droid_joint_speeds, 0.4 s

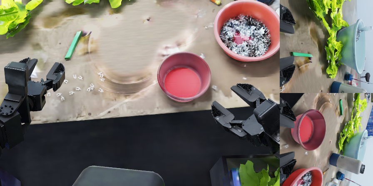R joints 29 -36 -50 -158 -45 60 28, 378 -278 106, 79 43 -44, 54 -83 16, 52. L joints -20 18 9 -139 64 89 31, 521 182 93, 86 -24 -46, -27 -96 0, 50. Camera -6 -25 1115, 38 -3 -93, -9 -100 0

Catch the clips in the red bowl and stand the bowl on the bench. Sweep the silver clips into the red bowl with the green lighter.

[-0.27, -0.71, 0.31, 0.11, -0.15, 0.06, 0.03, 0.38, -0.57, 0.19, -0.43, 0.77, 0.68, 0.00, 0.53, 0.40]
